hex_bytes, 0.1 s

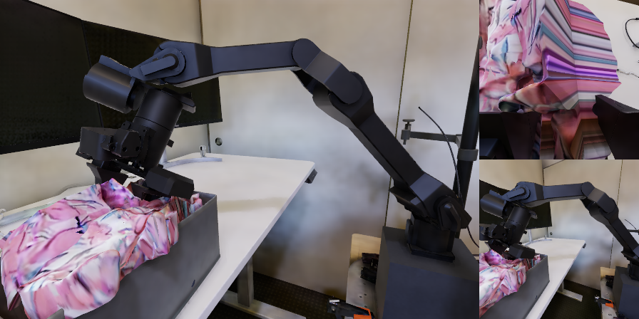R -186 152 308, -38 85 -36, -87 -20 45, 55. Camera 288, -1 23 97, 100 3 0

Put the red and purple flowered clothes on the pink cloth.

8008008007F58067FA658
